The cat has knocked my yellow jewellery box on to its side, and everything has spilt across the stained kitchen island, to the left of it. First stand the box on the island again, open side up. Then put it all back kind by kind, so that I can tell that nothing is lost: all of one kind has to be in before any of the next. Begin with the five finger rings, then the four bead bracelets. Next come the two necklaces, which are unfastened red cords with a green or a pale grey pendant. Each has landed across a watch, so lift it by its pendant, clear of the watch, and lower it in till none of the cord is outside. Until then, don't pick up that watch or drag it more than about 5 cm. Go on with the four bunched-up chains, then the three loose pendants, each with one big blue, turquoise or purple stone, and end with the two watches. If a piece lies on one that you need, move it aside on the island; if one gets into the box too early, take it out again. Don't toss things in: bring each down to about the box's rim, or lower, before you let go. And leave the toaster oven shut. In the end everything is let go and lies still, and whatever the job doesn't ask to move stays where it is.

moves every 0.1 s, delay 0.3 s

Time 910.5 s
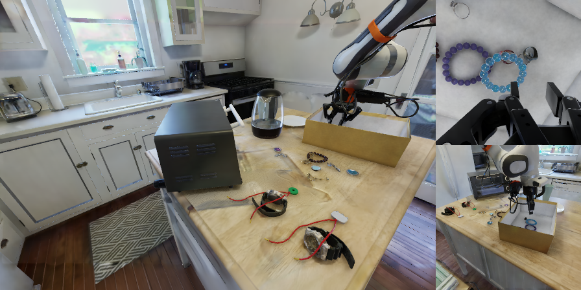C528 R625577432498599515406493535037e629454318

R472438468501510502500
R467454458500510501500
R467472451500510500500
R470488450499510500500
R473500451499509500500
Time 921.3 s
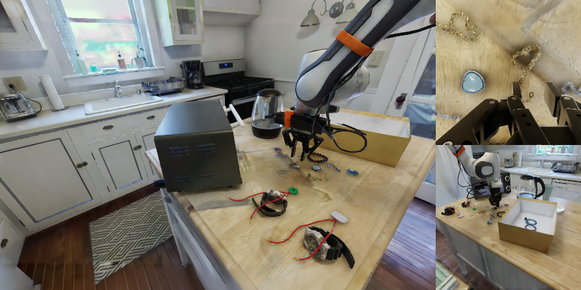C528 R572589392500600501430499572033e614450306

R544479522507499501500
R535492519505499500500
R527513516502499498500
R518526513499499497500
R513534513497499497500
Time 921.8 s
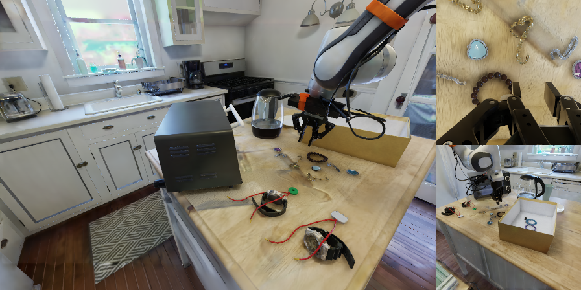C528 R580576397494599510431488571033e621445301

R510536515497499497500
R507530517498500497500
R503525516498500497500
R499521514498499498500
R498519512497499498500
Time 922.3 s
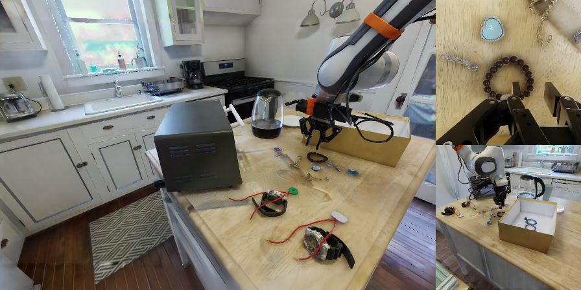C528 R588582398496600507430493571033e621446304

R498517511497499498500
R498516511497500498500
R498516510497500499500
R499514510
R499513510
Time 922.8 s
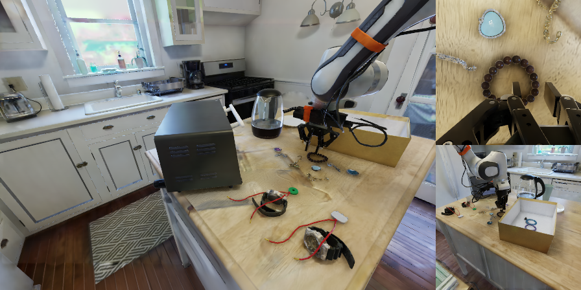C528 R588588399499600503430497571033e618450309

R499512509499499499500
R498510509
R498509508
R498508509
R499507508
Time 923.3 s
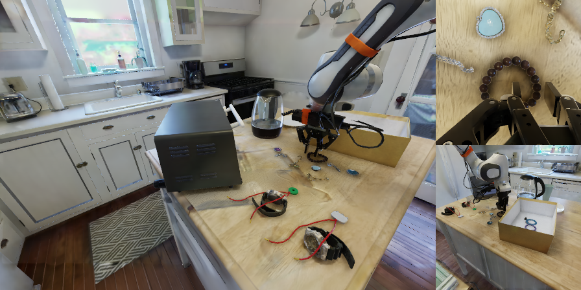C528 R588591400499600501430499572033e617452311

R499507508
R499507508
R499506507
R499505506
R500503503
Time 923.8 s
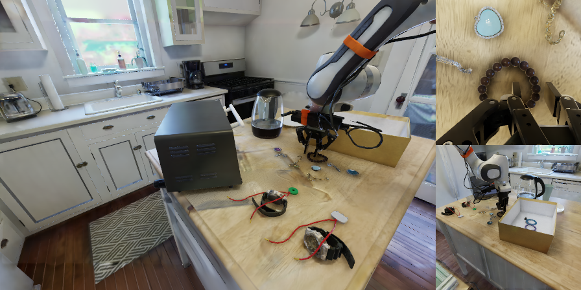C528 R588591400500600501430499571033e616452312

hold
hold
hold
hold
hold
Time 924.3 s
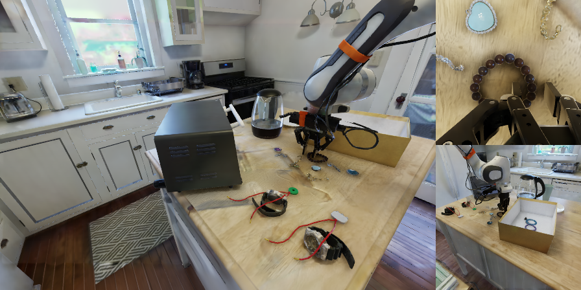C528 R588593402500600501430500571033e615454313

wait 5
R500499499499500500468
R500499499499500500468
R500499499499500500472
R500499500500500500482
R499500500500500500489
R499500501500500500489
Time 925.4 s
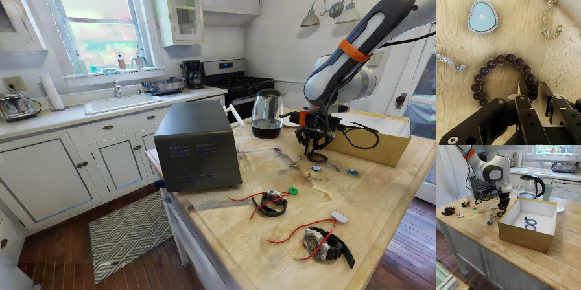C528 R588593402500600500430500571015e615454313

R499500501500500500489
R500500501
R500500501
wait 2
R500475501507500502490
R500451502513500505490
R501429502515500505490
R505417496513500504490
R509413493509500502490
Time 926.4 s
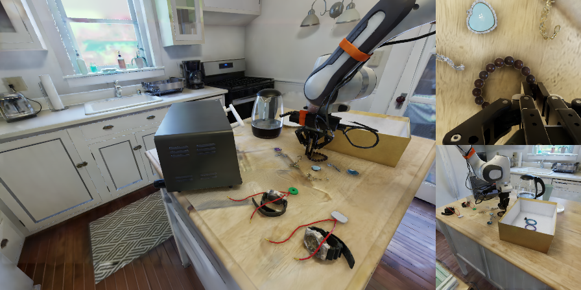C528 R587591403499600502430498571012e617453312

R511415491505501500490
R510442490
R508469491
R506491493500502498490
R505504494500502497490
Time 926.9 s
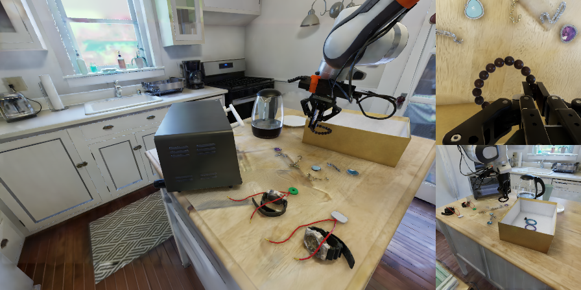C528 R587561405493599514429485569012e626442298

R505507495500502497490
R503505497501502497490
R501501500
R500499502
R500498503
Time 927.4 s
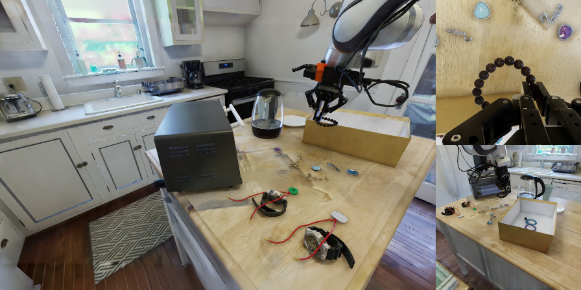C528 R589556403494599514430486570012e629440294

R501498503
R500499502
hold
hold
hold
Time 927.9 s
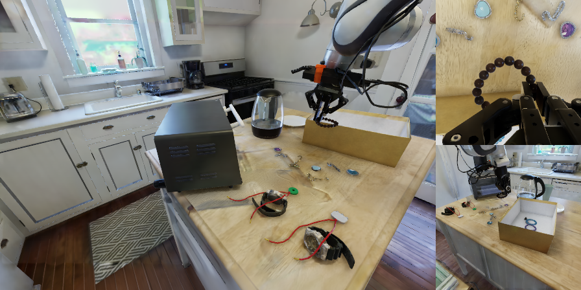C528 R589557403495599515430486570012e629440293

hold
R512500509
R523500518
R534500527
R531500527500499499490
R531501531
R530502533
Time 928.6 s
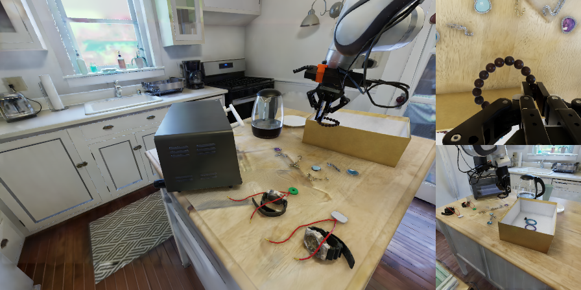C528 R594556406496599516431486571012e629440294

R533503536499499500490
R527503531
R527504531
R527504531497499501490
R531505534497499500490
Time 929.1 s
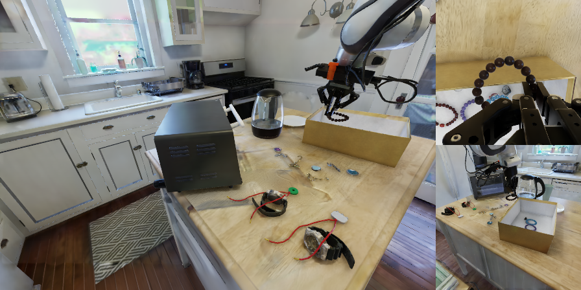C528 R606556414498598518431486571011e630441298

R526505529497499501490
R524515528497499501490
R521524526497499501490
R521531526497498501490
R516528524497498501490
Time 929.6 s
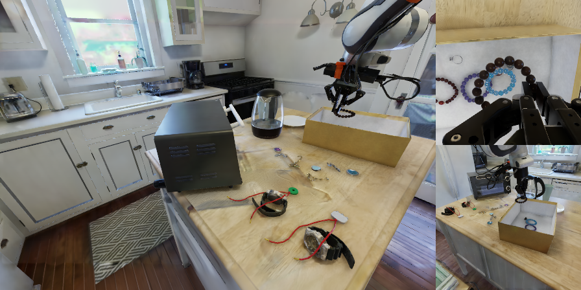C528 R618556424500598518432486572011e630444304

R510529520498498502490
R503528516499498502490
R499527513499498503490
R497525511499498503490
R497522510499498503490
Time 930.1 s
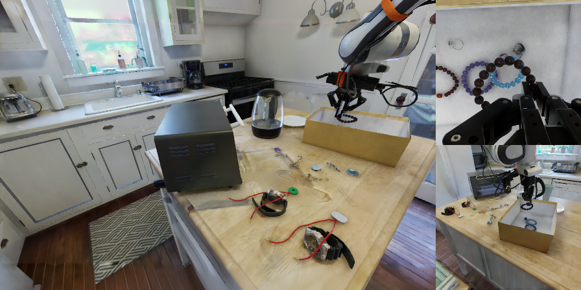C528 R625565429501599516432489573011e628449311

R497518510500498503490
R496516510500499503490
R496514509500499503490
R496514508499499504490
R496514508499498504490
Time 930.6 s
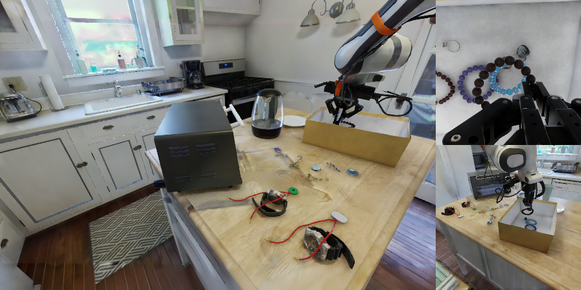C528 R626572430502599515432490573011e627452315

R497512509500498504490
R497510509500498503535
R497507508500498503535
R496506508500498503534
R496505508500499503523
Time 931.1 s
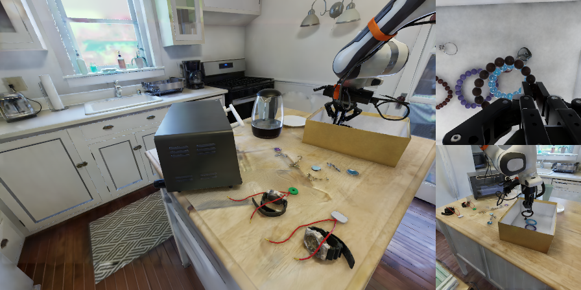C528 R626575430502599515432490573012e626453317

R496505507499499503514
R497505507499499503500
R499504505
R499502502
hold
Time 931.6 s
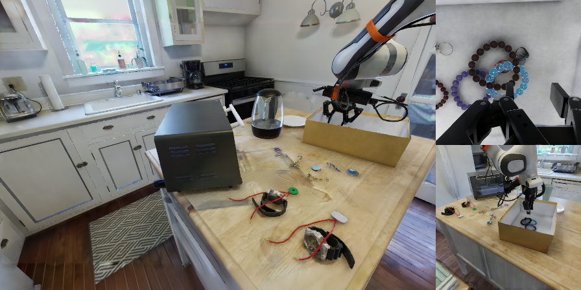C528 R625576431500599516432489573046e626454318

R499499497
R499498497
R500498497
R500498497
R500499498
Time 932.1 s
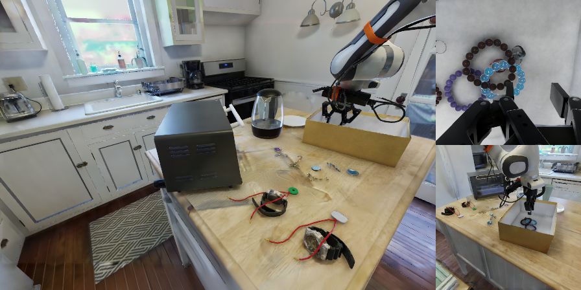C528 R625577433499599515432488572046e626455320

R500499498
R500498498
R500498498
R500498498
R500498498
R500499498
R500499498
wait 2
R501500498
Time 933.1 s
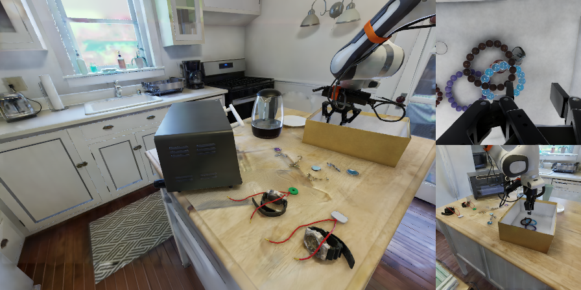C528 R625577433498599515432488572046e626455320

R501501498
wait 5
R496477497
R493455493501500500500
R481443479
R472441465
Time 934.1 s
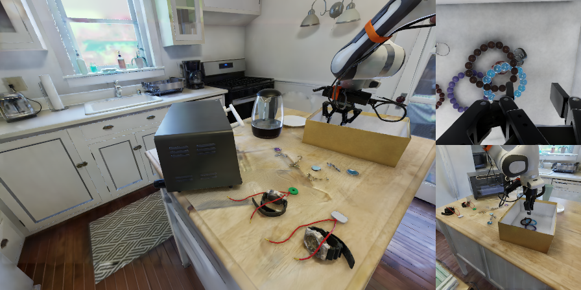C528 R625577432498599515432488572046e627453317

R467459456500501499500
R467478453
R470493454499501499500
R483500467
R483502471
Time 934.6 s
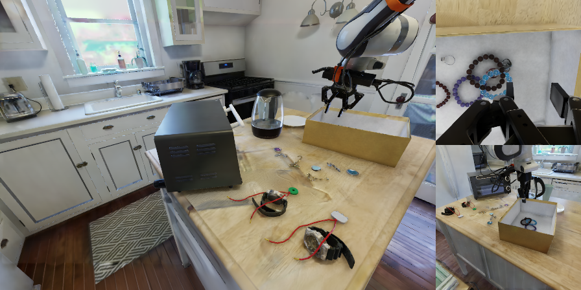C528 R615559425496599516432486571046e628446307

R481503473502502499500
R475503470502502499500
R479502476503501499500
R477502475503501499500
R476503474503501500500
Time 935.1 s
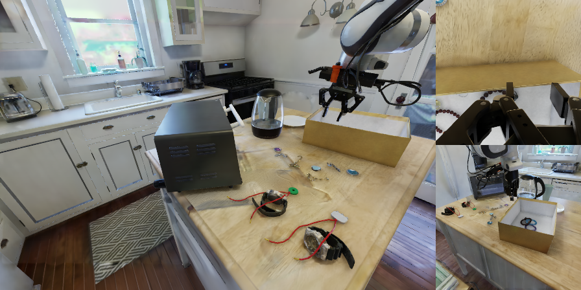C528 R606559411495599513432487572046e630442298

R473505471
R478504478
R477505477
R476505476502502500500
R472507472
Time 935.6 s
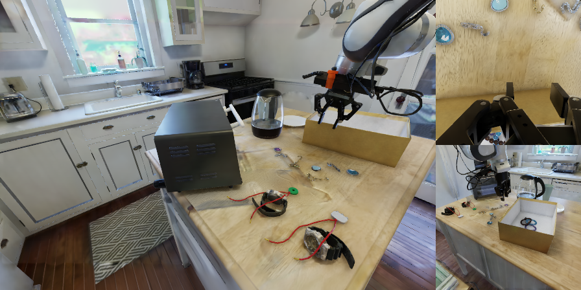C528 R595562398494599513432487572046e631439292

R478504479
R476505478
R475505477503501500500
R471507473
R477505480
